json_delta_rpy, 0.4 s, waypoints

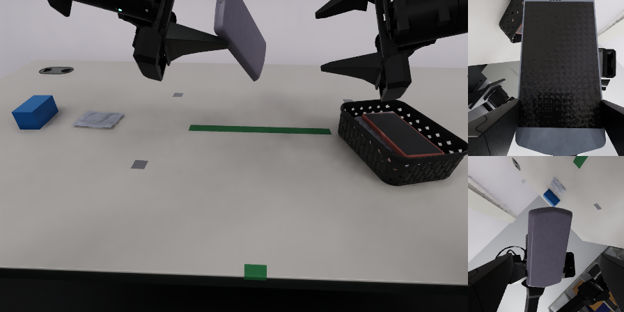R 323 -111 198, 19 94 -28, -70 -8 -71, 79. L 292 29 232, -3 -97 -23, 67 -19 71, 69. Camera -100 10 302, 81 1 -59, 2 -100 1

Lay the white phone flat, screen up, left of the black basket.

{"right": {"position": {"x": 8.3, "y": -44.6, "z": -16.1}, "rotation": {"roll": -20.2, "pitch": -3.2, "yaw": 18.2}, "grip": 1.00}, "left": {"position": {"x": -16.3, "y": 84.8, "z": -41.1}, "rotation": {"roll": 20.8, "pitch": -12.7, "yaw": -6.0}, "grip": 0.73}}
